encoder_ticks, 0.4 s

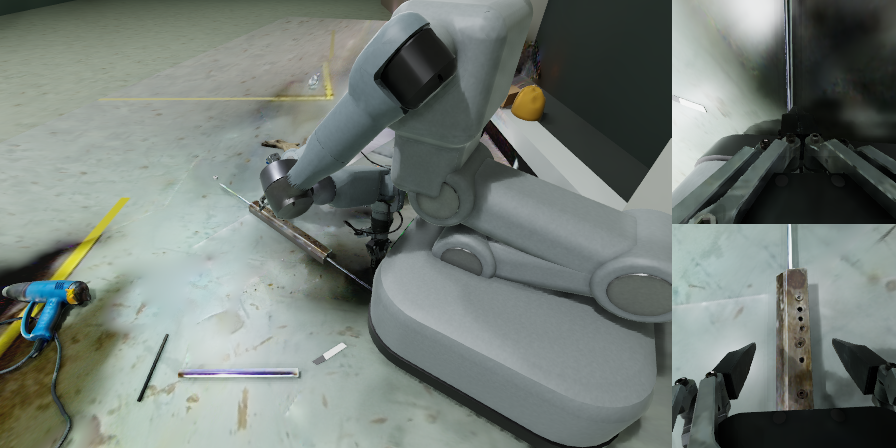R joints -17 82 -56 50 102 -5 45, 610 -25 74, 54 -3 -84, -15 -99 -6, 79. L joints 24 -76 83 -96 -132 -1 -87, 92 57 71, -11 33 -94, -20 -93 -30, 0. Camera -209 740 877, 42 -65 -63, -84 -55 0
1860,2984,1415,2618,3210,1987,2559,79,2323,1186,2993,961,544,2032,1054,0

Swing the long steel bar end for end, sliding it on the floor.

1860,2995,1415,2598,3208,1988,2554,79,2315,1175,3008,967,531,2019,1060,0
